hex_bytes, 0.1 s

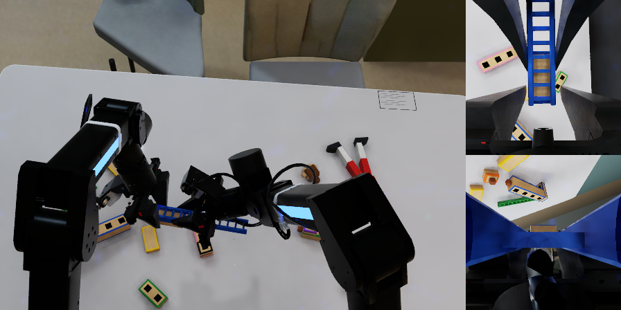R -101 827 341, -89 45 -2, -14 -33 -93, 31. L -140 832 344, 28 89 -37, -16 -33 -93, 46. Camera 1023, 1 86 50, 100 -1 0

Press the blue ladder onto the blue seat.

8068058067FE81180BFFF8008047F2800800800712
